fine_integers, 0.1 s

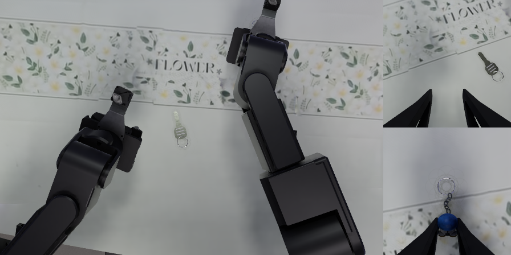R 620 -107 27, 37 -11 -92, -28 -96 0, 25. L 455 151 76, 41 -18 -90, -41 -91 0, 41. Camera 395 41 778, 8 -2 -100, -2 -100 2
61968,-10740,2666,29942,-4206,6055,2517,45512,15080,7601,29026,-6135,6819,4147

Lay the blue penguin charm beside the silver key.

58487,-9840,4916,30315,-2278,6775,1845,45464,15033,7569,28964,-6182,6778,4342
